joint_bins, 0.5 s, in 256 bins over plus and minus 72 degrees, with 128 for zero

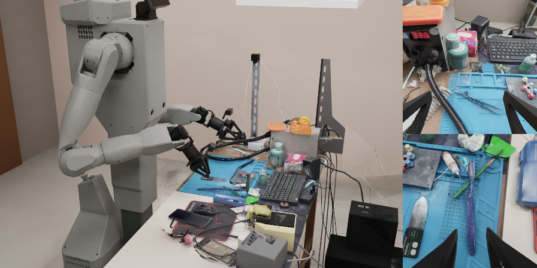R joints 13 -26 31 124 -53 -50 -51, 400 -86 83, 59 10 -80, 16 -99 0, 36. L joints -32 3 3 -125 5 27 1, 439 250 146, 92 0 -39, 1 -100 2, 89. Camera 975 -1712 894, -33 88 -34, 94 35 0

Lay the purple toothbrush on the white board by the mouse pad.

126 127 129 125 128 130 130 101 128 128 128 128 128 128 128 253
